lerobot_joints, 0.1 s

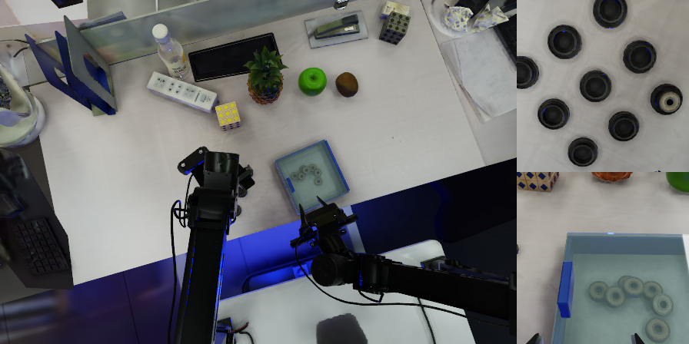R joints 68 95 45 6 53 36, 262 -4 93, 89 11 -44, 13 -99 2, 45. L joints -20 99 89 -67 -9 -41, 353 198 136, 22 7 -97, 36 -93 1, 67. Camera 274 132 882, 13 -4 -99, -26 -96 1
{"right_j1.pos": 68.4, "right_j2.pos": 95.1, "right_j3.pos": 45.0, "right_j4.pos": 6.1, "right_j5.pos": 53.4, "right_j6.pos": 35.8, "right_grip.pos": 51, "left_j1.pos": -20.1, "left_j2.pos": 99.0, "left_j3.pos": 89.0, "left_j4.pos": -66.7, "left_j5.pos": -8.9, "left_j6.pos": -40.5, "left_grip.pos": 76}

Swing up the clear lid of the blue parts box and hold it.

{"right_j1.pos": 68.8, "right_j2.pos": 96.5, "right_j3.pos": 47.5, "right_j4.pos": 4.0, "right_j5.pos": 53.1, "right_j6.pos": 37.1, "right_grip.pos": 50, "left_j1.pos": -19.9, "left_j2.pos": 101.5, "left_j3.pos": 92.6, "left_j4.pos": -70.6, "left_j5.pos": -8.0, "left_j6.pos": -41.2, "left_grip.pos": 75}
